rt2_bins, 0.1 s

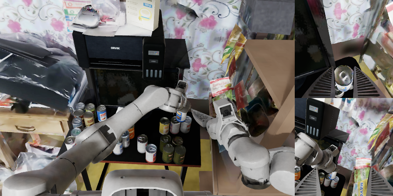R 434 -237 436, 93 5 -36, 16 -94 29, 119. L 693 -196 190, 64 -29 -71, -41 -91 0, 47. Camera -180 -1 1040, 73 -1 -68, 0 -100 2

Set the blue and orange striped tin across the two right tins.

0 128 128 128 128 128 128 2 129 128 126 128 128 128 169
